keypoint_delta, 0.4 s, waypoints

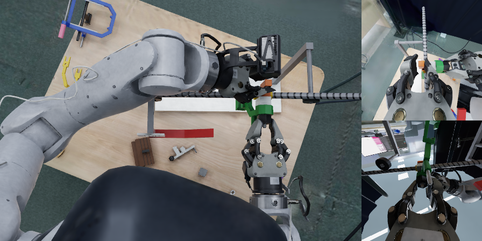R 175 735 112, 0 3 100, -100 -9 0, 27. L 180 706 189, 86 50 -1, -1 1 -100, 15. Camera 1092, 0 99 16, 100 0 0

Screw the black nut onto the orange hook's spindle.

R501499499513488501489517500 L500500500500500486500500512
